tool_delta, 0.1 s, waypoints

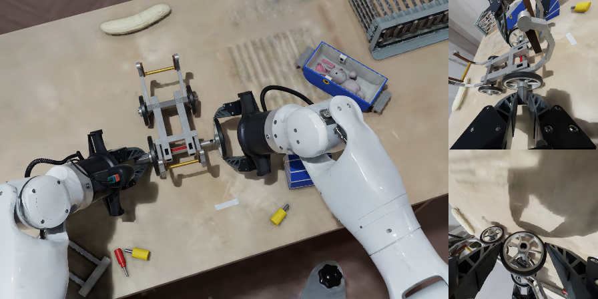R -4 954 392, -59 77 26, 23 47 -85, 75. L -157 960 352, 52 68 51, 23 46 -86, 15. Camera 1003, 0 93 36, 100 0 0

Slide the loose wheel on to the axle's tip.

R501502498499499499485 L502499500499500499485
